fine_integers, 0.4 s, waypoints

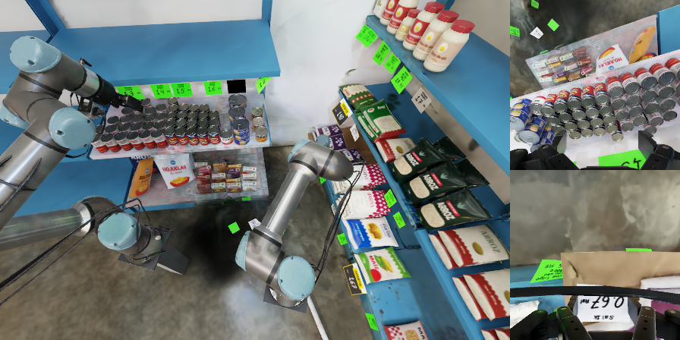R 835 -461 251, 27 -25 -93, 93 33 18, 64. L 369 371 938, 49 1 -87, -1 100 1, 88. Camera -109 -200 1453, 53 13 -84, 24 -97 0
83512,-46141,25104,16264,22361,-601,6379,36867,37083,93791,-159,26316,162,8759

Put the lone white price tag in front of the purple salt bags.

86006,-49322,20644,16242,22366,-540,5367,36869,37083,93790,-159,26316,162,8760
